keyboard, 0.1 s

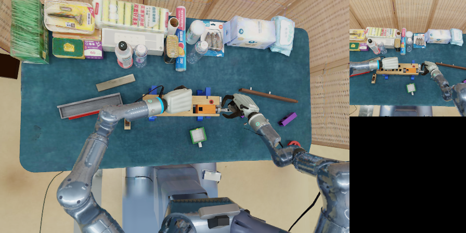R 372 809 62, -69 70 -19, -1 25 97, 31, tips -18 96 117, -36 121 141, -40 78 98, -55 78 85, -68 79 71. L 166 791 101, 8 97 22, 100 -9 0, 0, tips -9 101 104, 11 106 141, 17 79 86, 33 80 75, 51 81 70. Camera 948, 20 98 4, 98 -20 0

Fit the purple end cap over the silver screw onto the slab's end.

R> z7
